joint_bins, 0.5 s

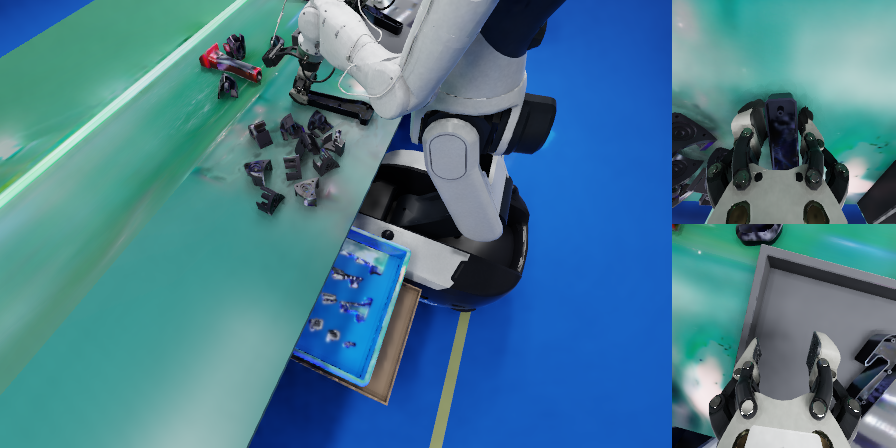R joints -99 -56 87 -116 -60 2 56, 389 -271 101, 59 17 -79, 27 -96 0, 67. L joints 70 -96 -56 -79 87 35 -75, 388 42 16, 26 1 -97, 4 -100 0, 42. Camera -1 728 643, 15 -44 -88, -91 -40 4

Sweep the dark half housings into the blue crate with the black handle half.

128 128 128 128 128 128 128 144 131 142 120 114 122 120 123 0
